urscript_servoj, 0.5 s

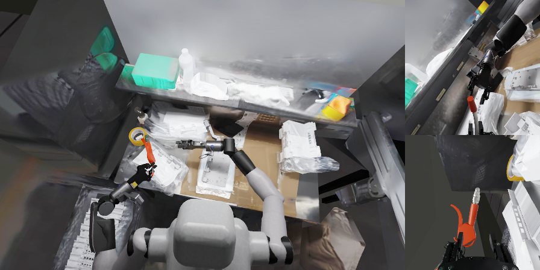R joints 43 17 -50 -70 129 52 -4, 455 155 223, 0 100 -8, 2 -8 -100, 47. L joints 48 31 -42 -126 -11 -30 -47, 323 263 270, 75 -65 -13, -51 -43 -75, 9. Camera 31 24 1232, 43 1 -90, 4 -100 0
servoj([0.7487, 0.2976, -0.8660, -1.2141, 2.2556, 0.9114, -0.0705]) # right
rq_move(85) # right
servoj([0.8454, 0.5326, -0.7374, -2.1969, -0.1902, -0.5209, -0.8182]) # left
rq_move(223) # left

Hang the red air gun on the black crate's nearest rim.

servoj([0.7621, 0.3072, -0.8907, -1.2132, 2.2675, 0.9038, -0.0569]) # right
rq_move(80) # right
servoj([0.9689, 0.4617, -0.9471, -2.2058, -0.3806, -0.3761, -0.8777]) # left
rq_move(255) # left
